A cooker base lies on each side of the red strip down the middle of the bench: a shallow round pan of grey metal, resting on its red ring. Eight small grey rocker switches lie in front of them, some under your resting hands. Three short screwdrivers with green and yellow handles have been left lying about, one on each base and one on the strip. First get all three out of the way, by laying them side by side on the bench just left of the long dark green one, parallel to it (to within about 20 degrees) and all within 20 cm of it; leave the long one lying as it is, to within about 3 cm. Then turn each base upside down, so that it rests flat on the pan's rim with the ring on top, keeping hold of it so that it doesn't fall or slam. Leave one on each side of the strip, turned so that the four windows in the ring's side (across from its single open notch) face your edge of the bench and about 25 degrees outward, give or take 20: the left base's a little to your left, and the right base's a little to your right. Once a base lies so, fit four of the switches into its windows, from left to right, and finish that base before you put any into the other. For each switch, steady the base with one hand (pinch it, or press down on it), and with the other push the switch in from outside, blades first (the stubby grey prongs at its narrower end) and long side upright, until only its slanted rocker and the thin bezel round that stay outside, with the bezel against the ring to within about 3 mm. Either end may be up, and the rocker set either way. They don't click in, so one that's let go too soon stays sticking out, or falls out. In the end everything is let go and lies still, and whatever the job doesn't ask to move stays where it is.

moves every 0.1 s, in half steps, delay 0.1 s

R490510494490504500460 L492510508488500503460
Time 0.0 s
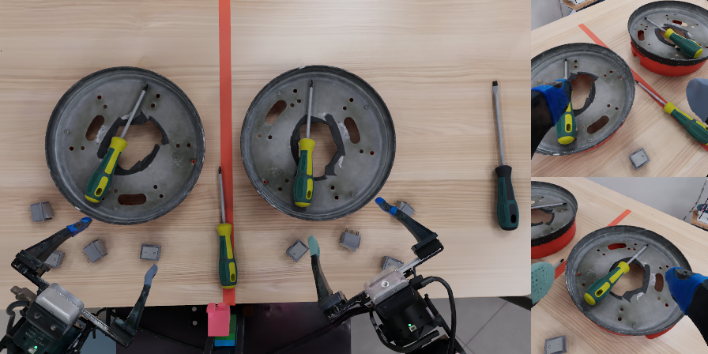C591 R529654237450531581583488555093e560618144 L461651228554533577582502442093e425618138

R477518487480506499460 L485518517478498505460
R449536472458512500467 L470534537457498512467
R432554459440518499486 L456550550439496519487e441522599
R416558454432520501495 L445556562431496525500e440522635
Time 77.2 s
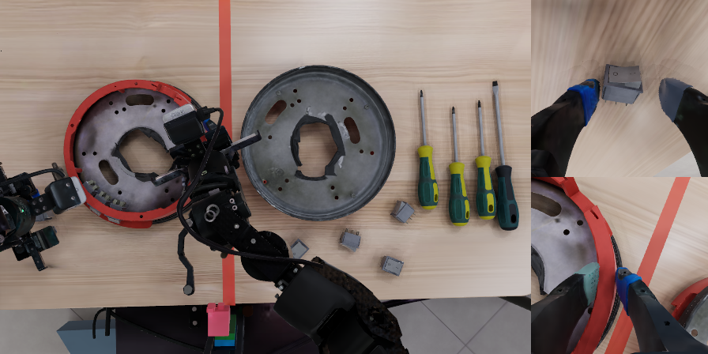C591 R479687270478573564591492541013e531632204 L417699232497600497543499410048e411615191

R501520478490498498490 L500506504502500502460
R501520478490498498490 L500502504502500502460
R501520478490498498490 L502500504502500500466
R501520478490498498490 L502500504502500500471
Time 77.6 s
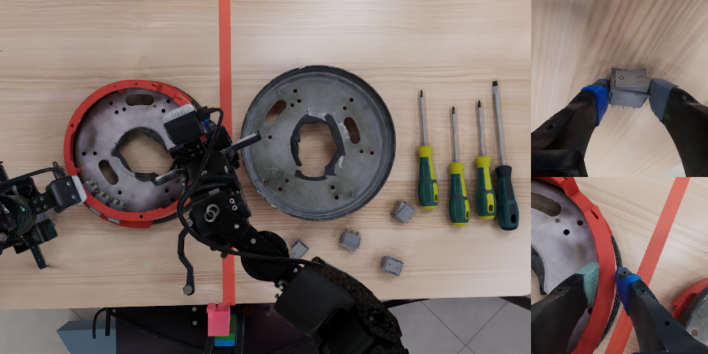C591 R479687270478573564591492541013e531632204 L416700232496600497543499410031e412615192

R501520478490498498490 L500500504502500500471
R501520478490498498490 L500500502502500500471
R501520478490498498490 L500490502
R499520478490498498490 L498480500504498500490
R501520478490498498490 L482450491518484493490
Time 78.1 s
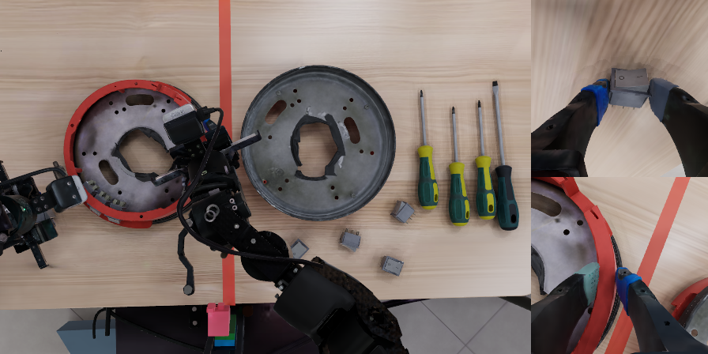C591 R479687270478573564591492541013e531632204 L416698233496600499543500410031e409612188

R501520478490498498490 L471426485533470486490
R499520478490498498490 L459422470545458480490
R501520478490498498490 L472430465555452475490
R501520478490498498490 L494466456557450475490
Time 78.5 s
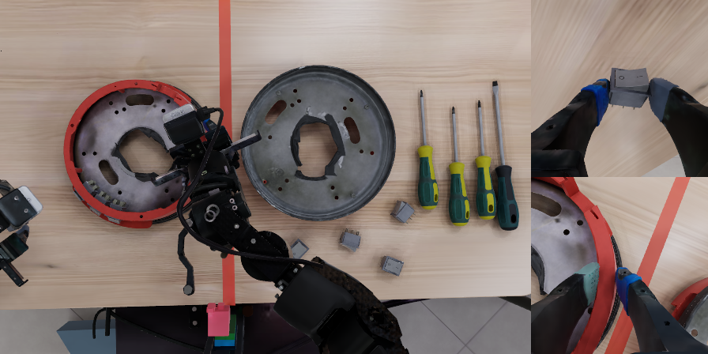C591 R479687270478573564591492541013e531632204 L410684230506595532569519430031e402601177

R501520478490498498490 L512498453557448473490
R501520478492498498490 L535526444554448468490
R501520478490498498490 L531534443553446472490
R499520478490498498490 L536538448557446473490
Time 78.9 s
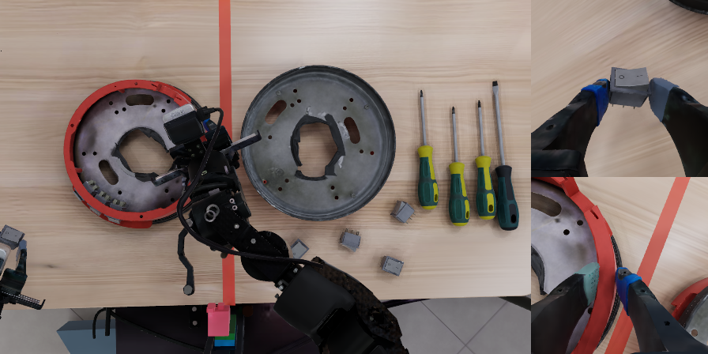C591 R479687270478573564591492541013e531632204 L414684224502569572593524473031e402599169

R501520478490498498490 L530538447557446473490
R501520478490498498490 L524538449553446474490
R501520478490498498490 L520536457553448476490e596614420
R501520478490498498490 L511536469537462482490e593586436
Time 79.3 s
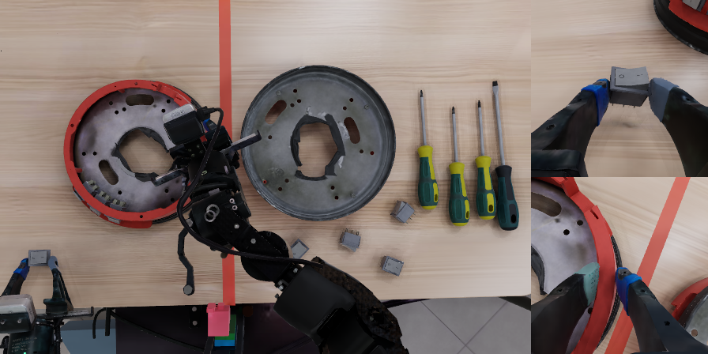C591 R479687270478573564591492541013e531632204 L421691216483536592599506516031e412618162

R499520478490498498490 L497538472520472491490
R501520478490498498490 L488524489510488500490
R501520478490498498490 L496514500
R501520478490498498490 L496504504502500500519
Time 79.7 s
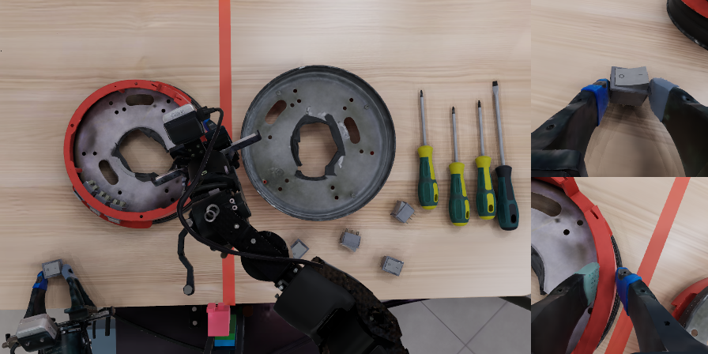C591 R479687270478573564591492541013e531632204 L421696212474529592596501527031e423628155

R501520478490498498490 L498502502500500500519e511502488
R499520478490498498490 L500500502500500498516e511502486
R499520478490498498490 L494500496
R501520478490498498490 L498494496
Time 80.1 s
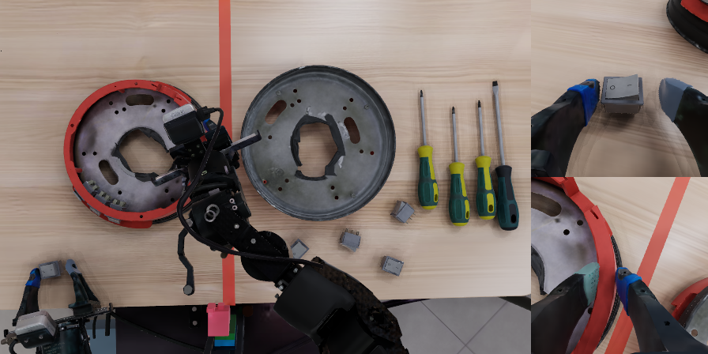C591 R479687270478573564591492541013e531632204 L421696212474529592596501527048e424628154

R501520478490498498490 L500484498498500500500
R501520478490498498490 L500474500486512509494
R501520478492498498490 L498468500475522515494
R501520478490498498490 L502470502461536522500
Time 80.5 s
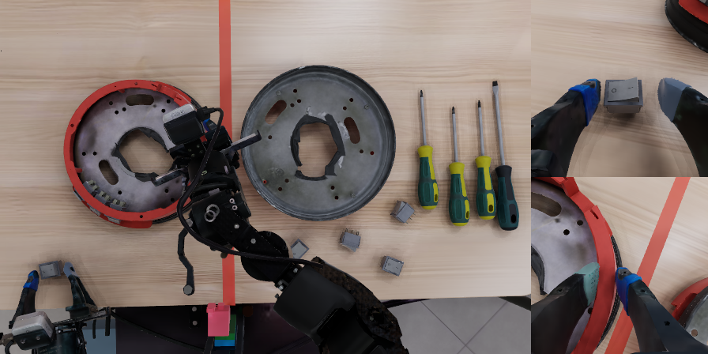C591 R479687270478573564591492541013e531632204 L420693212478536591597508521043e417622155

R501520478490498498490 L510480502447546528500
R501520478490498498490 L508482504442550531500
R501520478490498498490 L510480508442552531500e448418550
R501520478490498498490 L510480510444552531500e464426544
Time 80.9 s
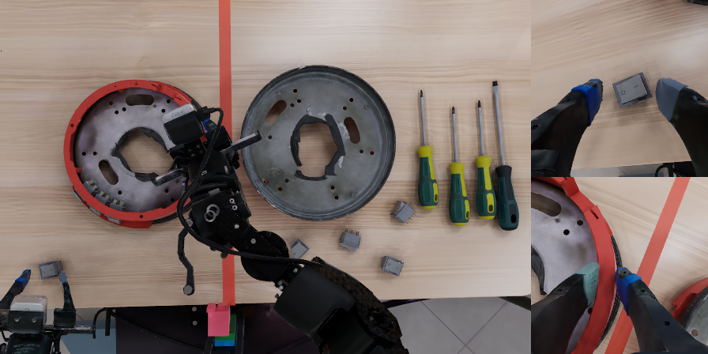C591 R479687270478573564591492541013e531632204 L421691210495569572593529478043e405607162

R501520478490498498490 L505478512446550532500
R501520478490498498490 L507478514444552531500
R501520478490498498490 L507480512442552531500
R501520478490498498490 L505478514446552532500
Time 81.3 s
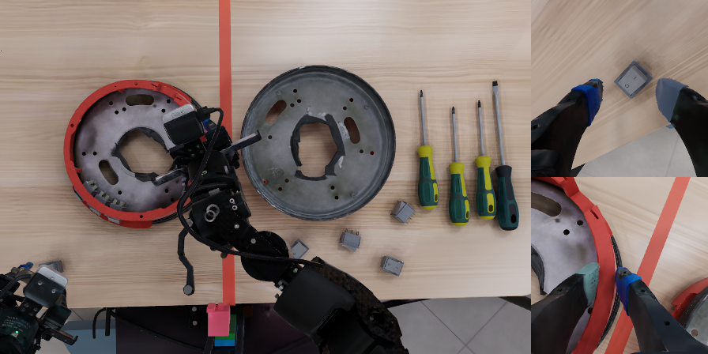C591 R479687270478573564591492541013e531632204 L422689210497593536571528435043e401599169

R501520478490498498490 L501476518446552534500
R501520478490498498490 L505478520448550532500
R501520478490498498490 L505480522453550528500
R501520478490498498490 L499486520467536522500
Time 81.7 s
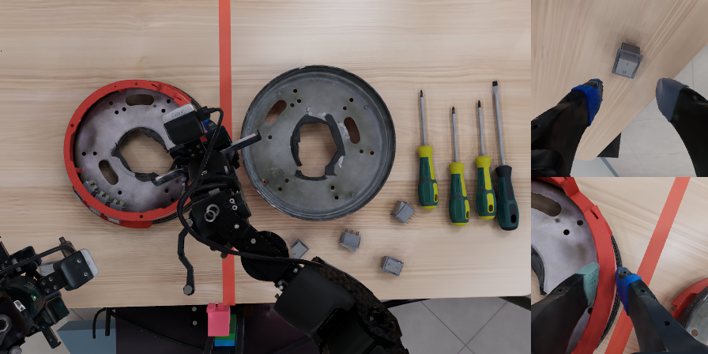C591 R479687270478573564591492541013e531632204 L423685210482598500536507407043e403605174

R501520478490498498490 L497490516479522515500
R501520478490498498490 L498496508490510508500
R501520478490498498490 L498498508
R501520478490498498490 L496498504
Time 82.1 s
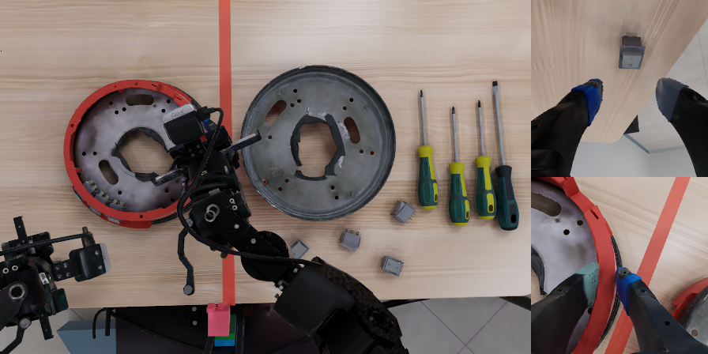C591 R479687270478573564591492541013e531632204 L423684212476597493528500404043e405610178

R501520478490498498490 L496498504
R501520478490498498490 L496498504
R501520478490498498490 L496498504
R501520478490498498490 L498498504
R501520478492498498490
R501520478490498498490
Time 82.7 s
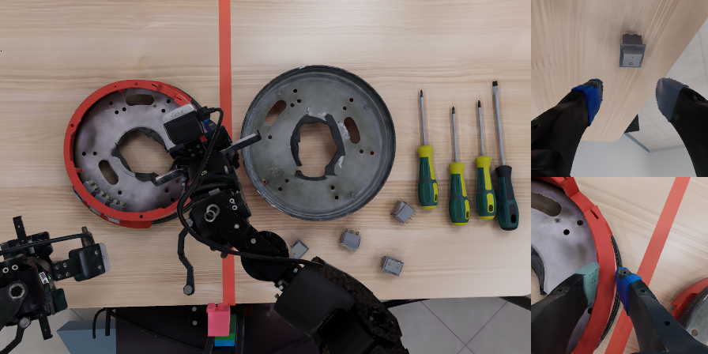C591 R479687270478573564591492541013e531632204 L423684212475597493527500404043e405610178

R501520478490498498490
R499520478490498498490
R499520478490498498490
R501520478490498498490 L498512498500502500500
R501520478490498498490 L496522496
R501520478492498498490 L492538490498506502500
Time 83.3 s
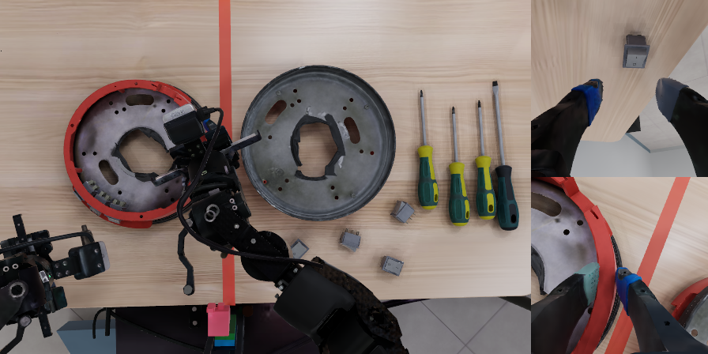C591 R479687270478573564591492541013e531632204 L422686213475597494527501404043e405611178

R501520478490498498490 L491550484496508502500
R501520478490498498490 L493546482496506502500
R501520478490498498490 L493536486e504504510
R501520478492498498490 L496524492e501498512
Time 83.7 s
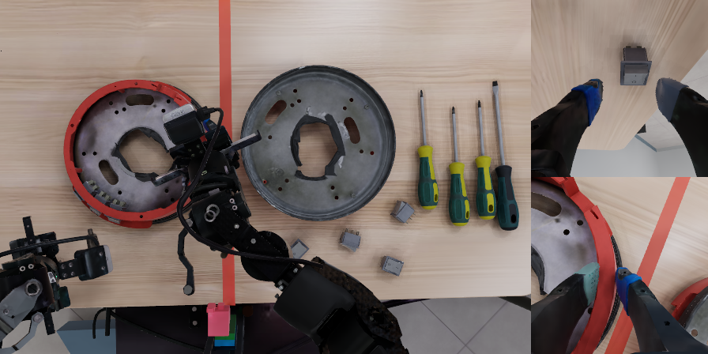C591 R479687270478573564591492541013e531632204 L421694210474596493522499403043e407613179

R501520478490498498490 L494514498
R501520478490498498490 L498506502502500500460
R501520478490498498490 L500502500500500500460
R501520478490498498490 L500502500500500500472
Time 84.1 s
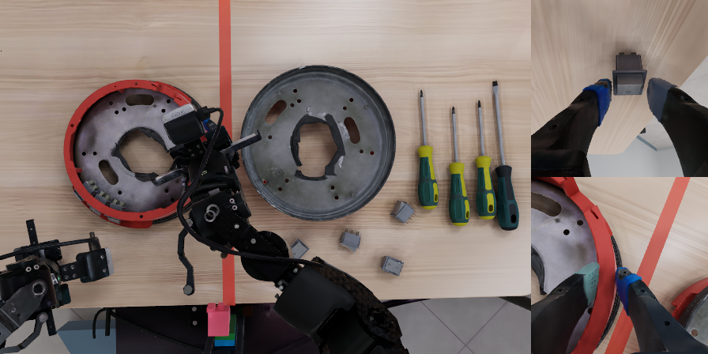C591 R479687270478573564591492541013e531632204 L420696210474596493522499403024e407614180

R501520478490498498490 L500500502500500500477
R499520478490498498490 L500500502500500500477
R501520478490498498490 L500502500500500500477
R501520478490498498490 L504490502502498498490
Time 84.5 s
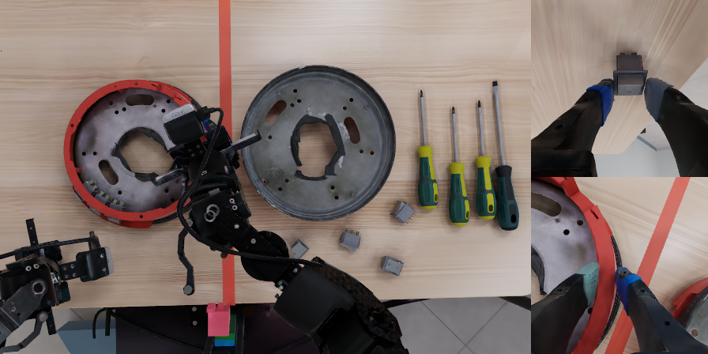C591 R479687270478573564591492541013e531632204 L420696210474596493522499403024e407613180

R499520478492498498490 L506478506504496496490
R499520478492498498490 L519454529517484483490
R501520478490498498490 L528434551529472473490
R501520478490498498490 L543440556544460464490
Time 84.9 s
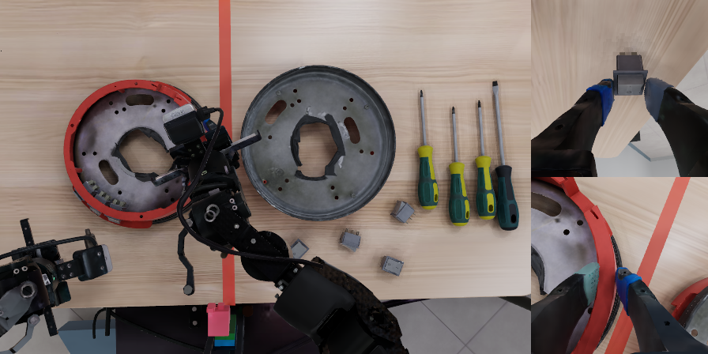C591 R479687270478573564591492541013e531632204 L423689214484599500533505406024e405609178

R501520478490498498490 L558454547550454454490
R501520478490498498490 L563472523550450450490
R499520478492498498490 L561480513552448448490
R501520478490498498490 L562484507552448448490
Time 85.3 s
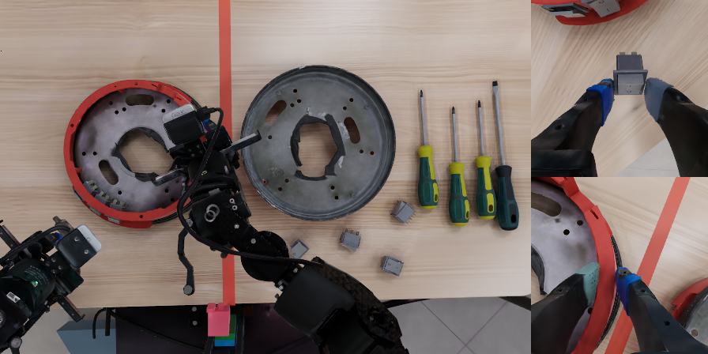C591 R479687270478573564591492541013e531632204 L436682223512592538569520430024e402603172

R501520478490498498490 L560486505550448450490
R501520478490498498490 L560498495548448448490
R501520478490498498490 L565510483546450448490
R501520478490498498490 L547532472536458460490
